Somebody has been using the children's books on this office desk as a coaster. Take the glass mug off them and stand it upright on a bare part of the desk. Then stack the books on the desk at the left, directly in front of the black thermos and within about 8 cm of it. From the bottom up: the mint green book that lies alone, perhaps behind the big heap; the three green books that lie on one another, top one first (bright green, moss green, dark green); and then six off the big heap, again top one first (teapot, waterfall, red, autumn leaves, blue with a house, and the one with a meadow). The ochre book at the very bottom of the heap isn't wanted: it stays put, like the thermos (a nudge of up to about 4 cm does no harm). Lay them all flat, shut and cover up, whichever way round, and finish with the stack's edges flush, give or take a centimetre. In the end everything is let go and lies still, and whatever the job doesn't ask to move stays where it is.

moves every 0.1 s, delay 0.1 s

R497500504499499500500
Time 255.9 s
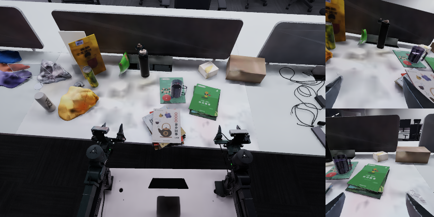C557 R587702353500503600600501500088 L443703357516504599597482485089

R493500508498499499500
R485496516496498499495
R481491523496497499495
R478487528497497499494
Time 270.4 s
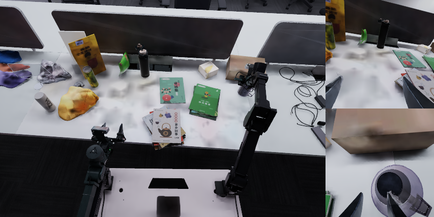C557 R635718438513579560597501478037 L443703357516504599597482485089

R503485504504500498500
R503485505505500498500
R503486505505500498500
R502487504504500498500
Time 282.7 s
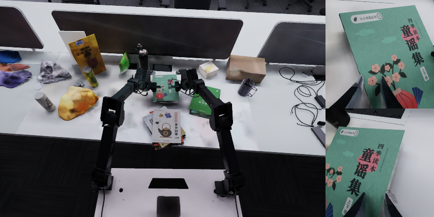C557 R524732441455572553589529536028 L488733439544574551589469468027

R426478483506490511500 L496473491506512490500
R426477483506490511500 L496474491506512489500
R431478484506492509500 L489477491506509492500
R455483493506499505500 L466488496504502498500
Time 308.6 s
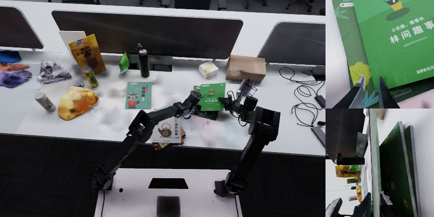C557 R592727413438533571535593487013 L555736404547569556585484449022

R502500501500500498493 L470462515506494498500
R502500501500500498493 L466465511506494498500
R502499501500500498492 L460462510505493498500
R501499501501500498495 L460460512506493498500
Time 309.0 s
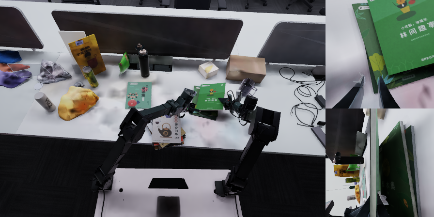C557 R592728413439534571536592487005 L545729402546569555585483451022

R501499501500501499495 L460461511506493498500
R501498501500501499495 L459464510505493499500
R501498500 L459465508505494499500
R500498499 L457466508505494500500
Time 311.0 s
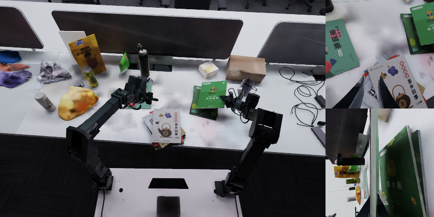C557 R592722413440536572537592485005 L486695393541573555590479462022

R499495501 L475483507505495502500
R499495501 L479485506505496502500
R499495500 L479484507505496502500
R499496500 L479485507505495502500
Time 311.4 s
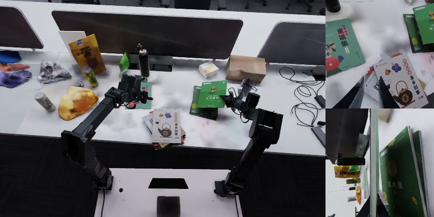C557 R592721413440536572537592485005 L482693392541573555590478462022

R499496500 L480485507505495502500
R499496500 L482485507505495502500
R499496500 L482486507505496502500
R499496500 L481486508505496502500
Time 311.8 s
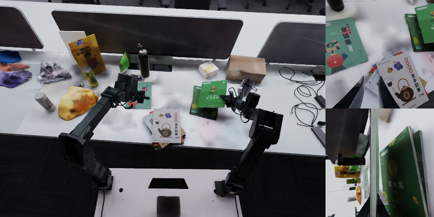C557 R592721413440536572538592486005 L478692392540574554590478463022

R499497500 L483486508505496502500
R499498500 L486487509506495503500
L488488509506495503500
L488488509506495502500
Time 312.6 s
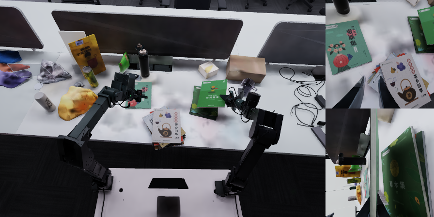C557 R592720413440535572538592486005 L475689393537572558592481465022

L497496503
L498499501
hold
hold
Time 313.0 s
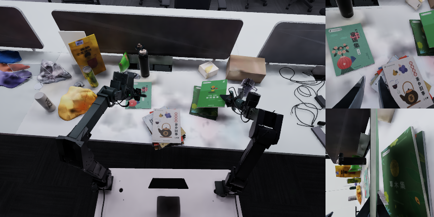C557 R592720413440535572538592486005 L474688394537571560592481465022

hold
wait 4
R495500500
R490499501500499500495
R479498503500498500495
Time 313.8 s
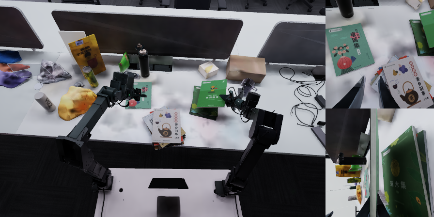C557 R590720413439535571538592487005 L474689394537571560592481465022

R471498504
R465498505500499499495
R465498506500499499495
R466499507
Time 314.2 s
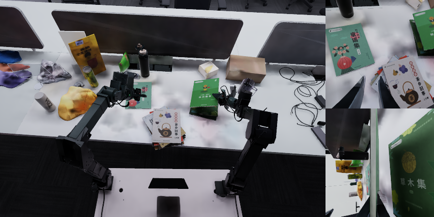C557 R577718415435535568538592489005 L474689394537571560592481465022

R466500507500500499495
R466501507
R466501508500500500495
R467501509500500499495
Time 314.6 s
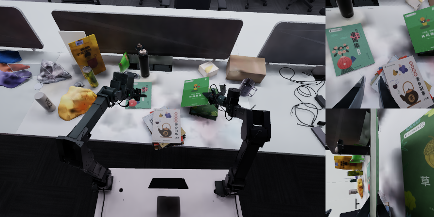C557 R562718416433535565539592491005 L474689394537571560592481465022

R466503509
R466504509500500499495
R466504509
R466503509500500499495
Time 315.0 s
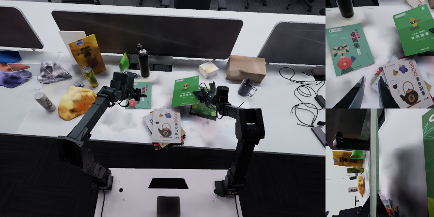C557 R548718418431536562540591492005 L474689394537571560592481465022

R466502510
R466503509500501499495
R466504509499501499495
R466504509500500499495
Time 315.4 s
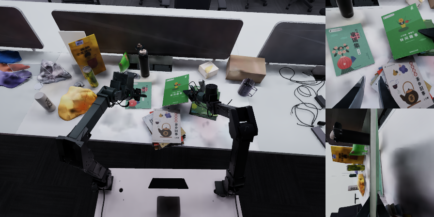C557 R533718420429536560541591494005 L474689394537571560592481465022

R466504509
R466505509499501499495
R466505509499501499495
R466504509499501499495
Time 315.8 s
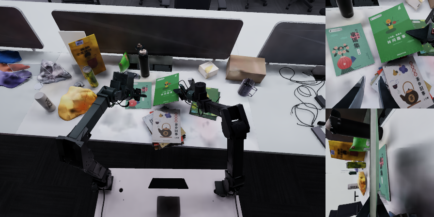C557 R518717422427536557541591495005 L474689394537571560592481465022

R466504509500501499495
R466505509500501499495
R466505509500500499495
R466506509
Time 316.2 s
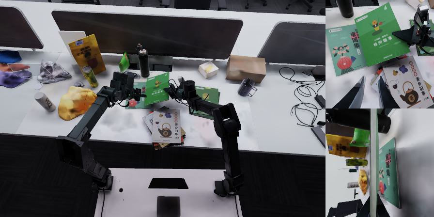C557 R504718424425537554542591497005 L474689394537571560592481465022

R466507509499501499495
R466510509499501499495
R468514509499501499495
R482512508
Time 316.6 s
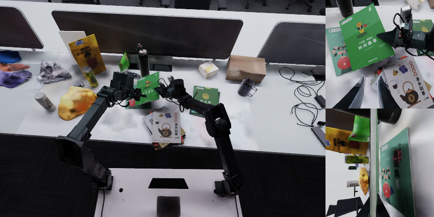C557 R489720426423537551542591498005 L474689394537571560592481465022

R485510507500502499495
R484507509
R482507509
R486508505500502499495
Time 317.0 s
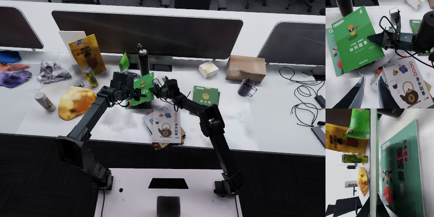C557 R482722427422537551543590499005 L474689394537571560592481465022

R490507505
R493505508
R494505508501503499495
R494505506
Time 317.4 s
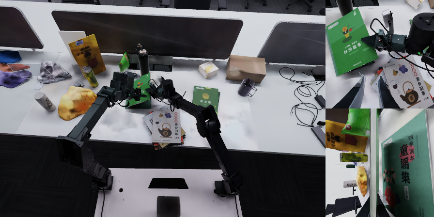C557 R478724427422538550543590499005 L474689394537571560592481465022

R494505505
R495505506
R498504506
R499504506
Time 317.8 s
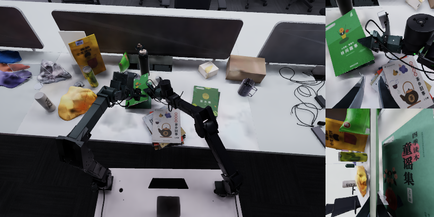C557 R475725427422539549544590499005 L474689394537571560592481465022

R498503506501502500495
R499502506
R500503505
R501502504
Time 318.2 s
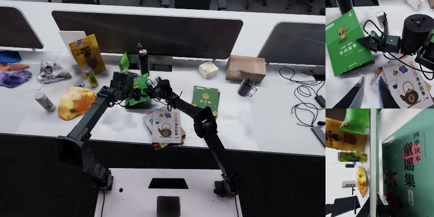C557 R474725428422539549544590499005 L474689394537571560592481465022

R501502504
R501502504
R501501504
R501501504
R501499503
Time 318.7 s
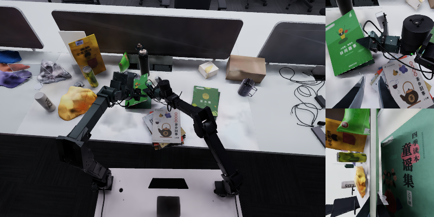C557 R475726428422539550544590498005 L474689394537571560592481465022

R501498502
hold
hold
hold
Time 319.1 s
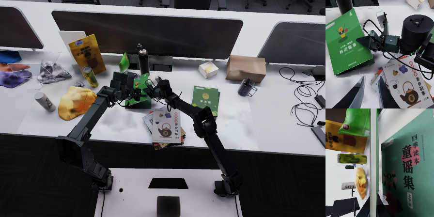C557 R475726429423538551544590499005 L474689394537571560592481465022

hold
R500502498
R499504496
R498504496
R498502497
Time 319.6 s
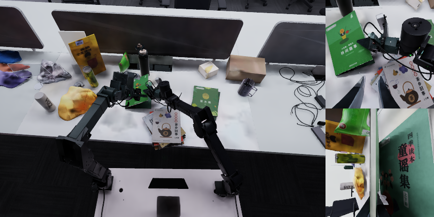C557 R475728428423539551544590498005 L474689394537571560592481465022

R499502497
R499503498
R499503498499501499506
R499502498
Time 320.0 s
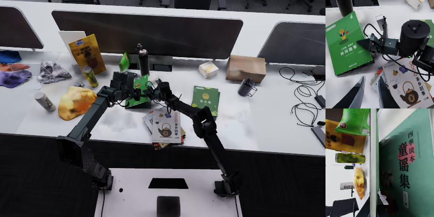C557 R474728428423538551544590499005 L474689394537571560592481465022

R500504499499500497514
R500505499499500495512
R500508499499500492534
R501513498498500489527
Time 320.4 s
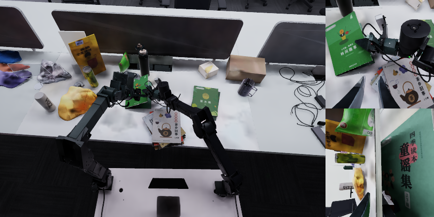C557 R474727428424540552546589500028 L474689394537571560592481465022

R501517498497500487540
R502520498497500487530
R502519497497500488533
R503517497497500489519
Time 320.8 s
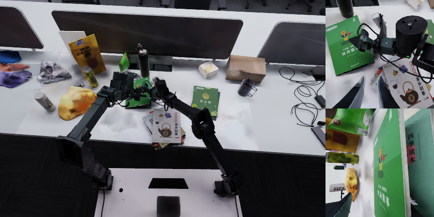C557 R473729428429548552556583499078 L474689394537571560592481465022

R506514497497500493510
R509512497497500496500
R517511498498500500500
R522502500499500503500
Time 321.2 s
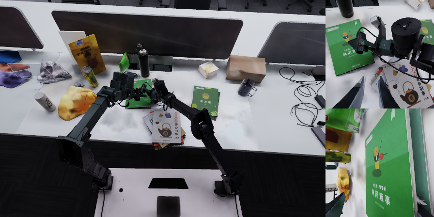C557 R475734427431553550560580498088 L474689394537571560592481465022

R517497502
R516498502499500502500
R514498498
R514498497499499502500
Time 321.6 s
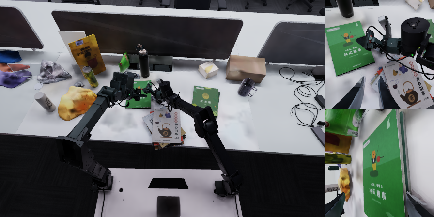C557 R481733428430550551557582497088 L474689394537571560592481465022

R516492498
R518488498
R512493498
R506500498
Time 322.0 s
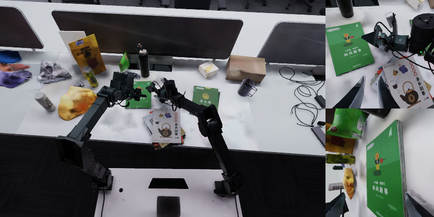C557 R486727428429547552554584499088 L474689394537571560592481465022

R502508495497499498500
R502509495497499498500
R502509495497499498500
R502506497
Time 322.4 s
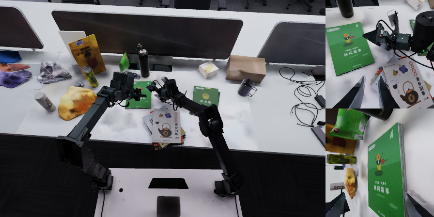C557 R487728428429548551555584498088 L474689394537571560592481465022

R501504498
R501502499
hold
hold
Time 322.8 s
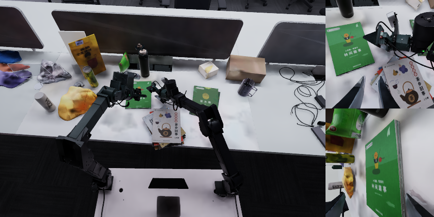C557 R487729427429549550556583497088 L474689394537571560592481465022

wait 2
R504496500 L502501501
R507492500500501499500 L505502501
R517485499 L513507503
R526480499501501498500 L520512505
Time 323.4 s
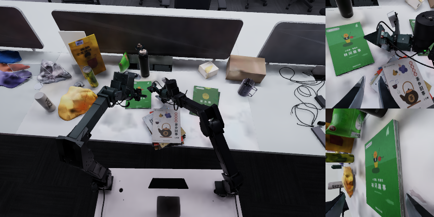C557 R489727426429550550556583497088 L476689394537571560592482465022

R533480499 L525517507
R535482498501502498500 L526517508502499500500
R535487496 L527516508
R535490495500501498500 L528515509
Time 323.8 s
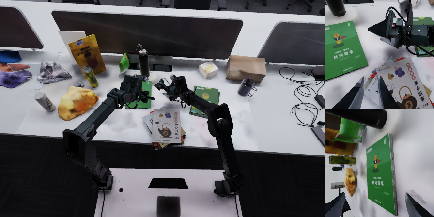C557 R502720425432551552558581496088 L485696395537571560592483464022

R536491495 L528515509
R537493496500501498500 L527516508502498499500
R537494496 L527515509502498499500
R537496495501500498500 L528515509
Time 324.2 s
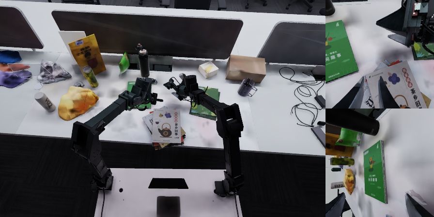C557 R517717424433552553559580495088 L496702397537571560592483464022

R537497495501500498500 L528516509502499499500
R538498495 L528513509503499499500
R537499495500500498500 L528513509503499499500
R537500495500500498500 L528513509
